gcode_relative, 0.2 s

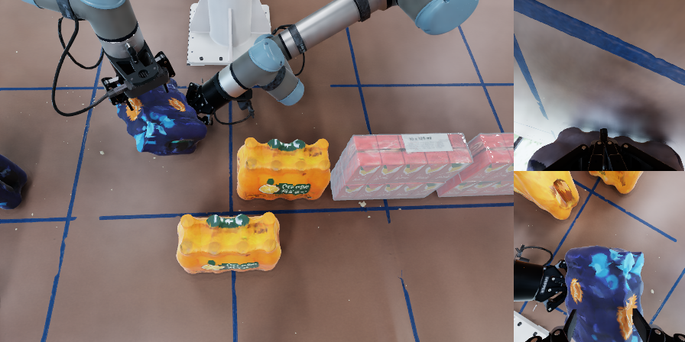R 359 -197 151, -2 3 -100, 51 -86 -3, 87. L 319 -138 18, 7 -73 -68, 93 30 -22, 0. Camera 852 -4 791, -42 7 -90, 6 100 5

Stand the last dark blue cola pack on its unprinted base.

T1 G91 G1 X-11.0 Y18.0 Z4.7 A-0.1 B-0.1 C-0.2 S87.4
T2 G91 G1 X-13.7 Y36.8 Z15.1 A0.0 B0.0 C0.0 S0.0
